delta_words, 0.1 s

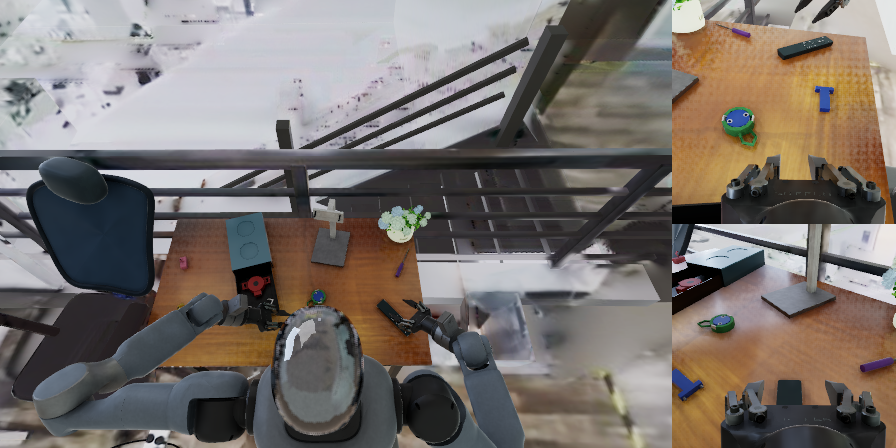R 195 1180 434, -57 55 61, 73 1 68, 67. L -172 1192 397, 73 67 13, 18 -2 -98, 31. Camera 1268, -1 84 55, 100 1 0

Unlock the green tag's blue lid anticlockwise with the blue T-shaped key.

R left 24 down 7 away 10 ccw 6 close 1 L right 31 down 9 near 8 tipaway 1 cw 1 tipright 5 open 1
